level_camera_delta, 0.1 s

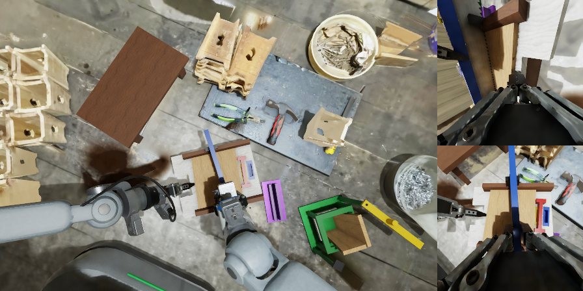R 17 813 -54, -14 90 41, 95 1 31, 14. L -86 877 -49, 69 70 17, -68 71 -16, 0. Camera 1003, 0 100 9, 100 0 0

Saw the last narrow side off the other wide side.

R504503484499500500486
